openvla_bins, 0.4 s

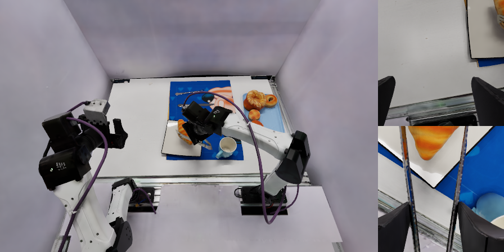R 42 55 768, -23 17 96, 82 -49 29, 50. L -271 25 606, 14 -39 91, 99 12 -10, 81. Camera 863, -2 -51 -86

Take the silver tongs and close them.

122 135 136 127 127 126 135 128 128 128 128 128 128 243
